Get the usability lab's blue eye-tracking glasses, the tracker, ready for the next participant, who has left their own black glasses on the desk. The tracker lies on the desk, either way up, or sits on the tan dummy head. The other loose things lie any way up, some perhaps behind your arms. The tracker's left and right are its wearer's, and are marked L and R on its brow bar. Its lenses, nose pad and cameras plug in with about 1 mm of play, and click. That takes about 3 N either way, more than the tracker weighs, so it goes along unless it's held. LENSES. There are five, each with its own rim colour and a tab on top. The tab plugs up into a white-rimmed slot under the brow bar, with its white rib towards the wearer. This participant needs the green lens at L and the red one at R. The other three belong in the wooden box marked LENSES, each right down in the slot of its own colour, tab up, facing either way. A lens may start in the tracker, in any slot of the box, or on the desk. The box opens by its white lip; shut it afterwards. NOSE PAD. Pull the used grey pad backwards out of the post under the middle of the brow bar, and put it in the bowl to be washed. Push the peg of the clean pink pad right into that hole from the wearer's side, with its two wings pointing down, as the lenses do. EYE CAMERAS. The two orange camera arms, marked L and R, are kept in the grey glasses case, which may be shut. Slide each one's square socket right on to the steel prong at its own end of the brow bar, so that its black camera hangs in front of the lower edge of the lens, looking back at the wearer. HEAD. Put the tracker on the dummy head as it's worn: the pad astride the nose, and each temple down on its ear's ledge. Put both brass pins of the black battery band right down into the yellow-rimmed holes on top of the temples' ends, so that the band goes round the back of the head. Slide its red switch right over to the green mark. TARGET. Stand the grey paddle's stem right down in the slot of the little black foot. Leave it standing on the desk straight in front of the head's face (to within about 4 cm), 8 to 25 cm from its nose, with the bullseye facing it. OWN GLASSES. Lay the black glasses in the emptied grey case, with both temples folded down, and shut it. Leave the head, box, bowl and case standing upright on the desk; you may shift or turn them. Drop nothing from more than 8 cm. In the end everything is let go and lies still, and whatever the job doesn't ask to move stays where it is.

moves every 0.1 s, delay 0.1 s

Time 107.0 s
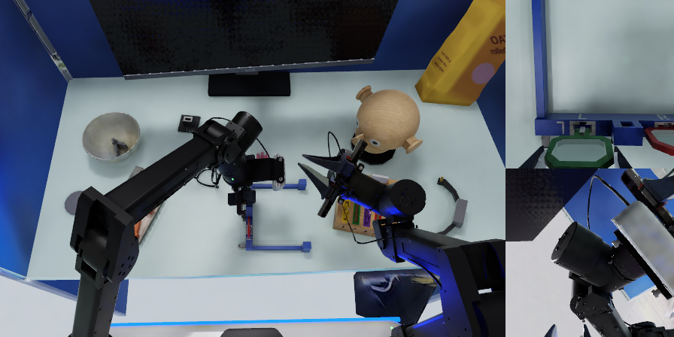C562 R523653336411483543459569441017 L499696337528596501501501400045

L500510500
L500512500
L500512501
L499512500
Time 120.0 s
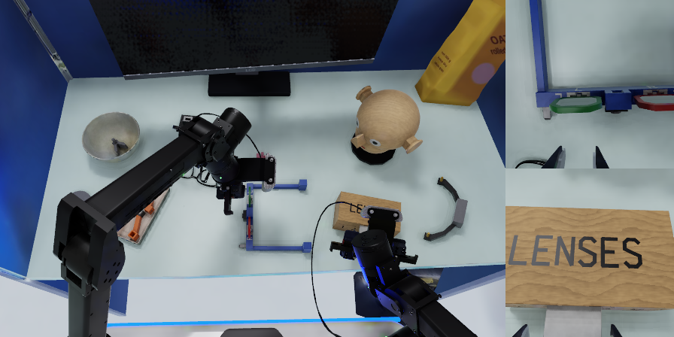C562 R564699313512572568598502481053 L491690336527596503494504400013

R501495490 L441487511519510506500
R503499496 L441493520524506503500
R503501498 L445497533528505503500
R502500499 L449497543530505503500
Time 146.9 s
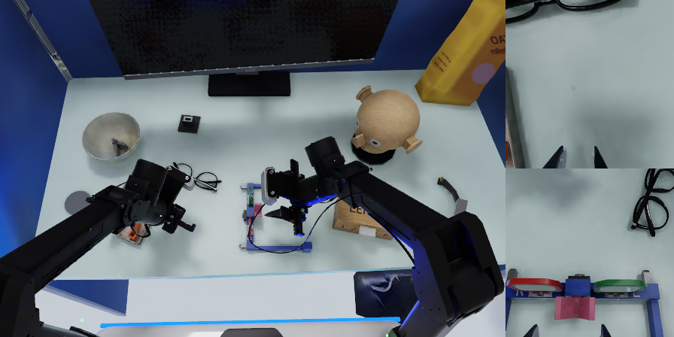C562 R507694328428570498500502600041 L452704326513595529590501456020

L446497489500469517500
L456497490501476514500
L475498494500487508500
L487499498500494505500
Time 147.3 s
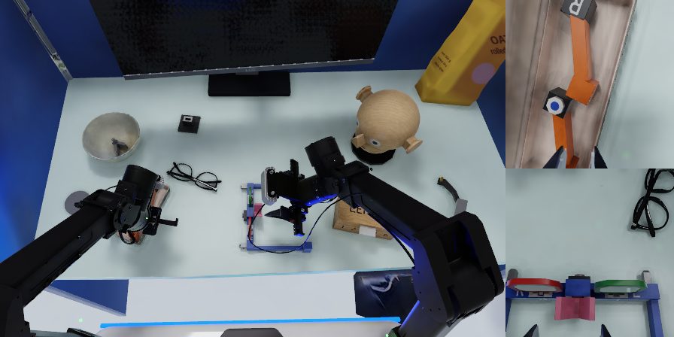C562 R507694328428570498500502600041 L436703323486595529598518488020

L493499500501498503500
L494499500501499503500
L494499501501499503500
L495498501501499503500
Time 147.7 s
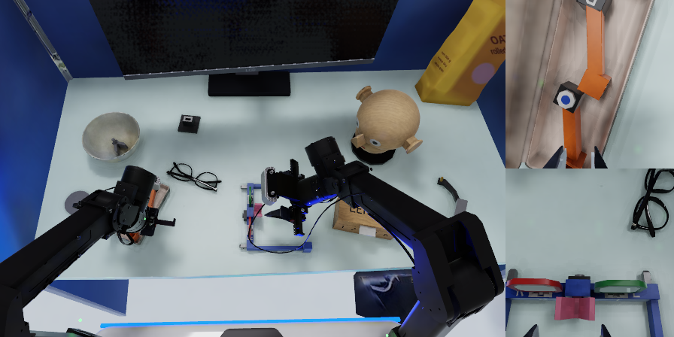C562 R507694328428570498500502600041 L434703323484595528598519490020

L496498501
L498499500
hold
hold
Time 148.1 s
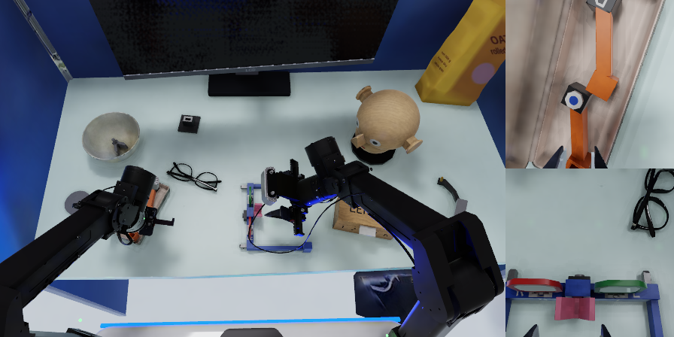C562 R507694328428570498500502600041 L433703323482594529597521491020

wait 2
L498506502
L496511504
L496513505
L498510505500502500500
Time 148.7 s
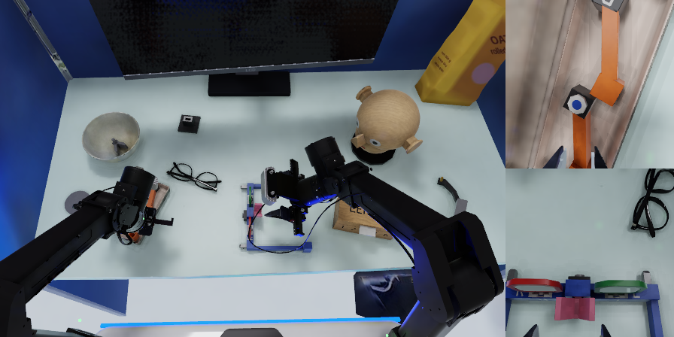C562 R507694328428569498500502600041 L432705323482594528597521492020

L500506504
L500506503
L500508502
L500509502
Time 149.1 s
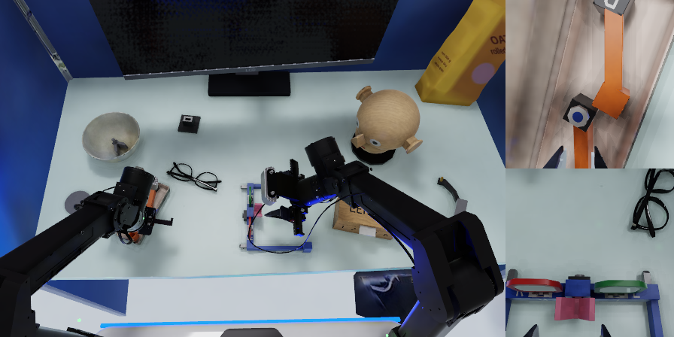C562 R507694328428569498500502600041 L431707325481594529597522491020

L500509503
L500507503
L501505502
L502503501
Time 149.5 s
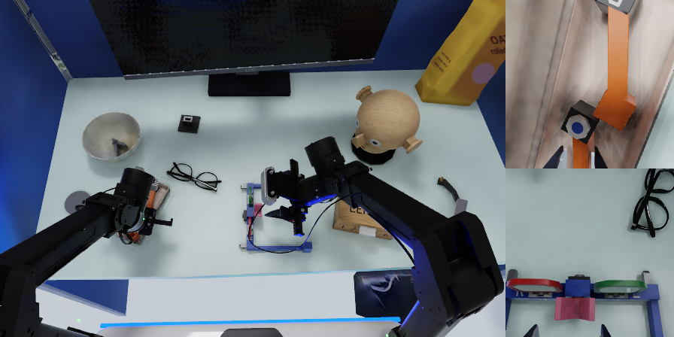C562 R507694328428569498500502600041 L431710325481594529597522491020

L502502500
L502502500
L502502500500501499481
L501502500500501499481
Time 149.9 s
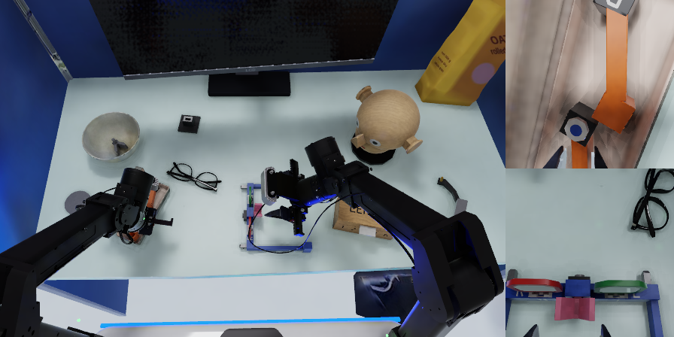C562 R507694328428569498500502600041 L431710326482594529597522491015

L501501500500500499490
L501501499500500499490
L501501499500500499490
hold
hold
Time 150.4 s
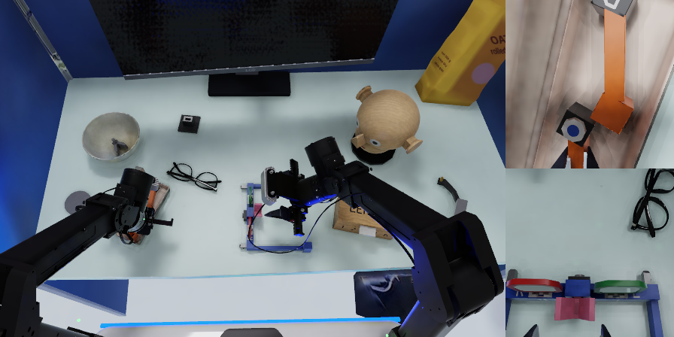C562 R507694328428569498500502600041 L431710326482594529597522491011

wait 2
R499486495503501506482 L500488500
R498473489506501511482 L500475499
R497455483509502519491 L507466498496496497490
R497446481511503524500 L514466496493493494490
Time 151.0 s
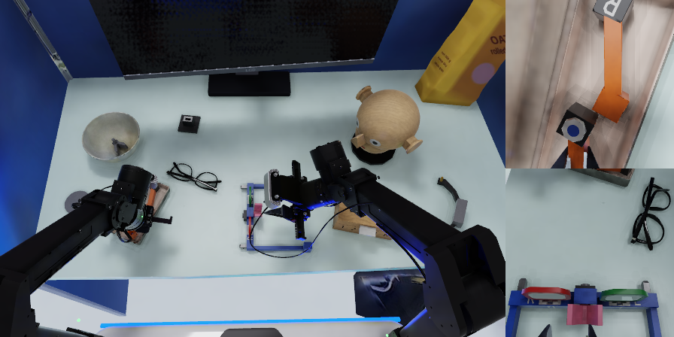C562 R506688325422563502500497600024 L432705326484594529598520491011

R496441480512504526500 L530468489484485486490
R496439480512504526500 L543470484477480480490
R496443481511504525500 L550469481474476476490
R496447483510504523500 L551468479473475476490
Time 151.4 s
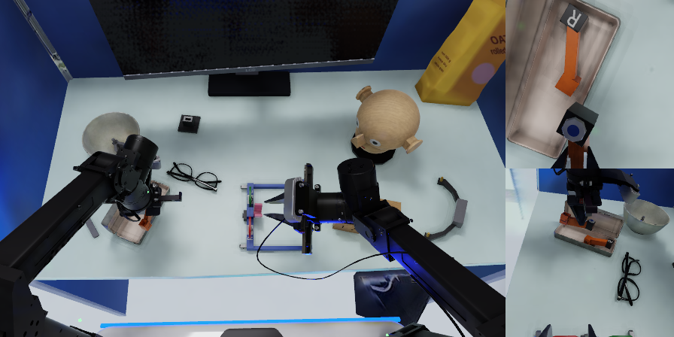C562 R505667316407534513508482598023 L444692325499600509600500507011

R498459488507504518500 L552466479472475476490
R499467492506504514500 L553465480472475475490
R500483498502503507500 L553463481472475475490
R501493502501503503500 L554462483472475475490
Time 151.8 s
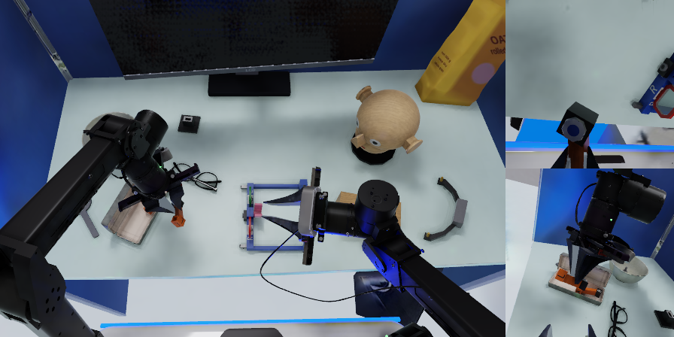C562 R504653311402511517514475596023 L464680321532593483588477541011

R501499504499503501500 L555461484472475475490
R501499504 L555460485472475475490
R501500504 L552461487473477476490
R501500504 L549462490475478476490
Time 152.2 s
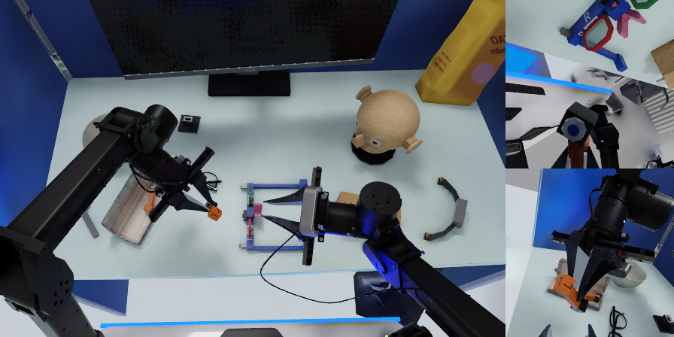C562 R504652310402510517515476596023 L483667317565570471562473574011

R501500503 L539467493481482481490
L530472496485487485490
L516482498491493491490
L507490498496497496490
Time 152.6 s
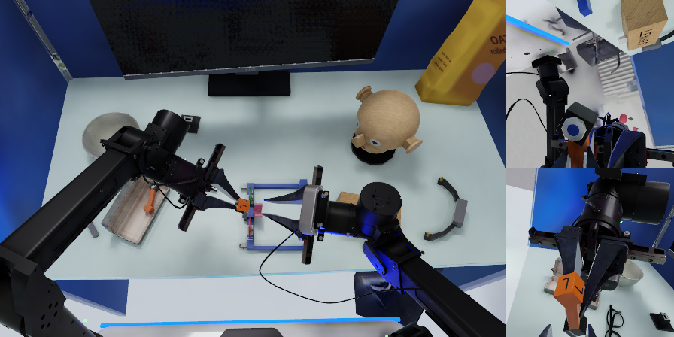C562 R504652311402510519516476596023 L496659316583549474540480589011

L502493497
L501494497
L501494497
L501495497
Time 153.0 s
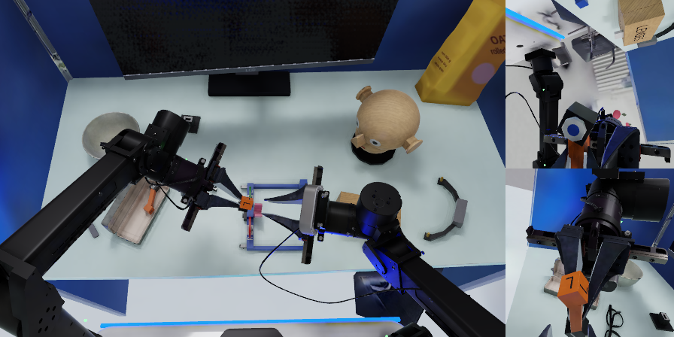C562 R504652311402510519516476596023 L497658316585547475538481591011

L501495497
L501496498
L501498499
hold
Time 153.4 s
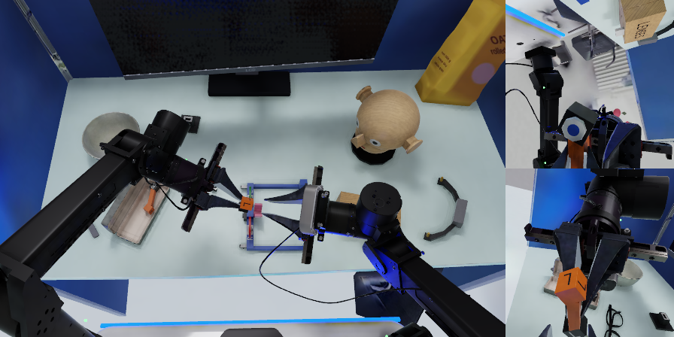C562 R504652311402510519517476596023 L497657315585547475538481591011

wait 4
R494501501
R489501502500501501500
R487501503500502502500
R490499504500502502500
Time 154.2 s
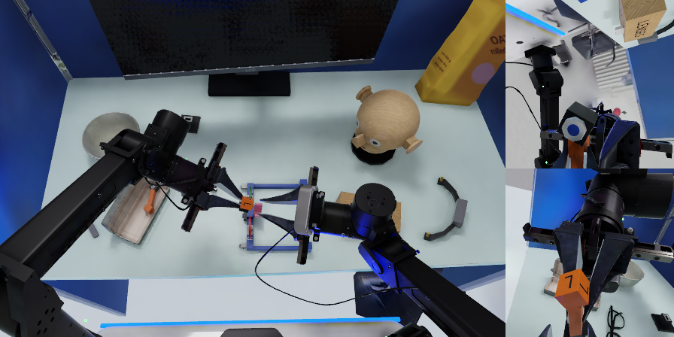C562 R502652312402509520517476596023 L497657315585546475538481591011

R494500503
R495500502
R493499502
R492498502
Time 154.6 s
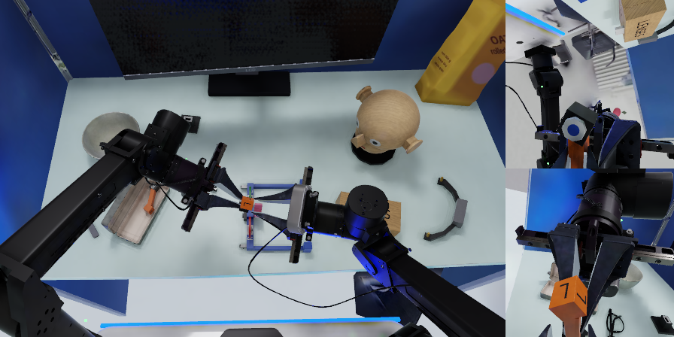C562 R499653312403508521519477596023 L497657315585546475538481591011

R491498502
R493498502
R497498502
R499498501
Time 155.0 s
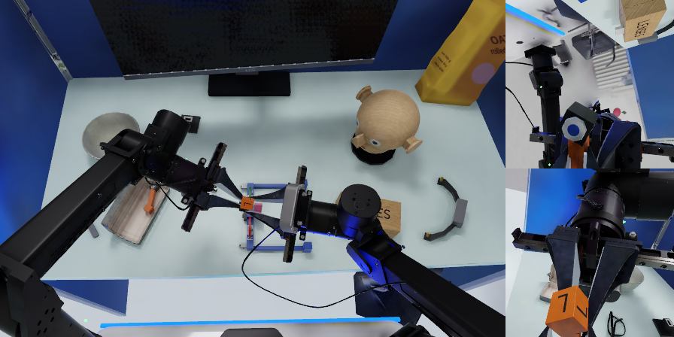C562 R497653313403509521519477596023 L497657315585546475538481591011

R499498501
R499498501
R499498501501500501477
R499499500501500501477
R499499501500500500488
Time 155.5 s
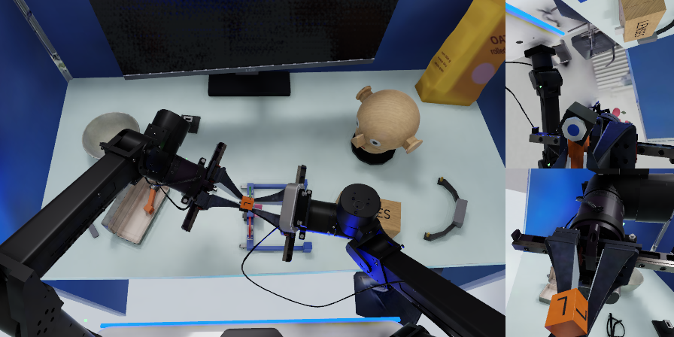C562 R497652313403508521519477595012 L497656315585546475537481591011

R500500500500500500489
R500500500500500500489
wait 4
L500500499500500500514
L500500499500500500509
L500500500500500500506
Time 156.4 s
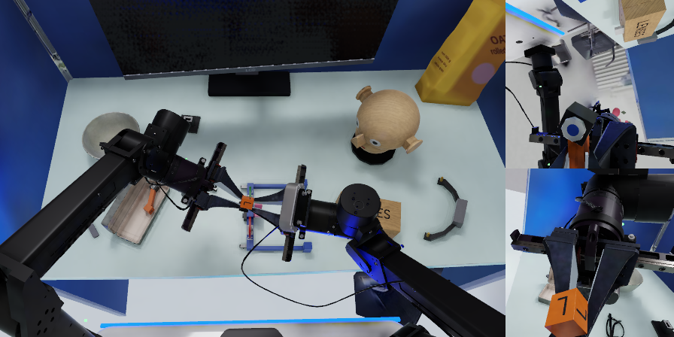C562 R497652313403508521519477595012 L498657315585546474538481591016

L498500501
L498500501
hold
L489494504
L478488507
L471485509
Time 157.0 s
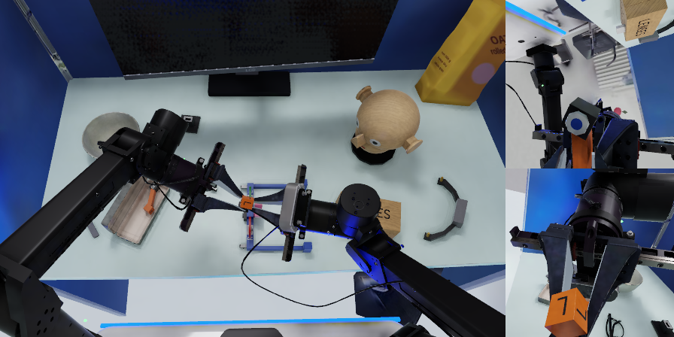C562 R497652313403508521519477595012 L495655315585546475538480591020

L469487507
R507493502501503501490 L480501502498498506500
R515485505503507503490 L491515499498495511500
R527474510505513505490 L509538496499491519500
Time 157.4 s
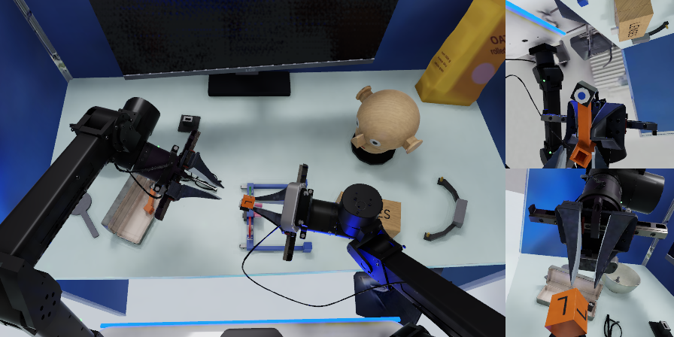C562 R498650314403506523521475595012 L486652318584548476536482592020

R535468514505517506490 L521553495500487525500
R541462516506519506490 L529560496500484528500
R542463516505519506490 L528560500501482528500
R539465515505518506490 L527560501501481528500
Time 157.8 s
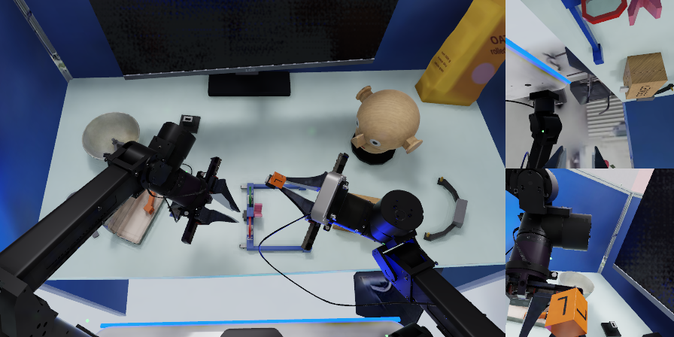C562 R512636319410495543543469585012 L494671313568572484529494596020

R536467515505517506490 L527561500501481528500
R529475512503514505490 L525559499500482527500
R522481509502510504490 L523554499501483525500
R511491505501505502490 L517541501502485519500
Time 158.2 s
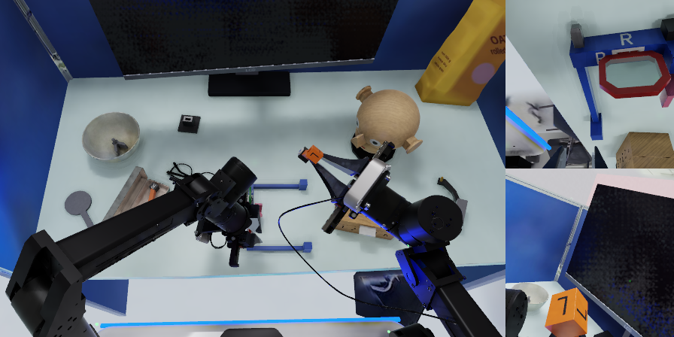C562 R524624323421485559561467572012 L505694310541591493512502599020

R504498503 L512530502502488515500
R502500501 L505515504502493508500
R502500501 L499506505502496505500
L497501504502498502500
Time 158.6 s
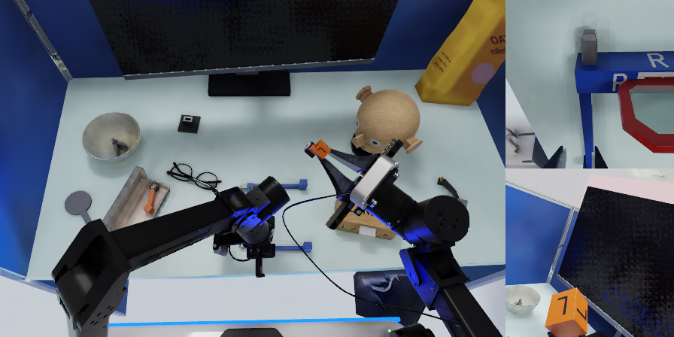C562 R526622324423484561563467571012 L510703309527596497502502600020

L497502504502498502500
L497502504
L497502504
L498502503
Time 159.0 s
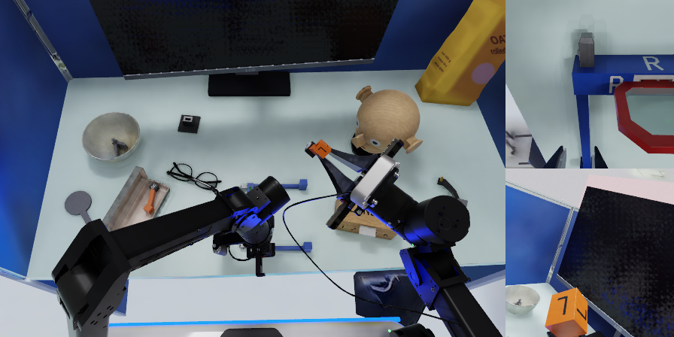C562 R526622324423484561563467570012 L509703309526596499501501600020

L499501502
hold
hold
hold
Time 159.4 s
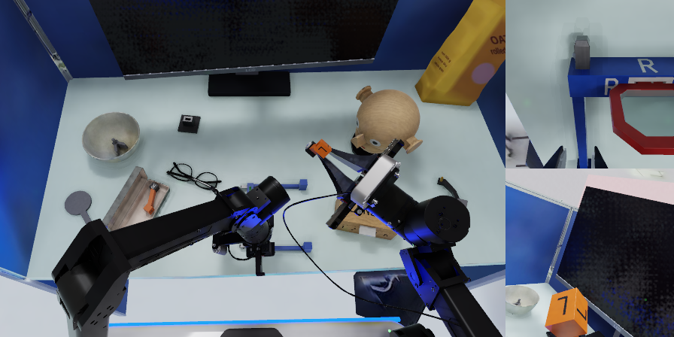C562 R526622324423484562563467570012 L509703310526597500500500600020

L502510500
L504519500499500500500
L505521500
L506517500
L505508499
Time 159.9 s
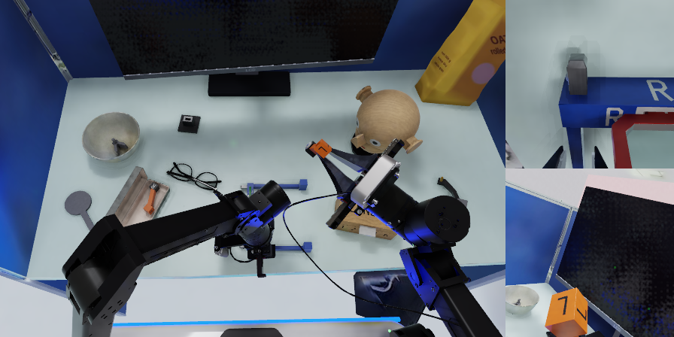C562 R526622324423484562563467570012 L510710310525597499499501600020

L503503499
L502500499
L501500498
L501499498500501500481
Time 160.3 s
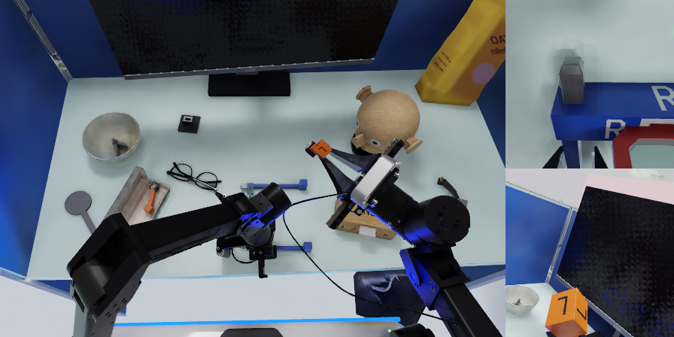C562 R526622324423484562563467570012 L510711310525597499499501600020

L501499498499501500481
L501499499500501500493
L501499499500500500493
L500499499500500500493
L500486499
L499473499
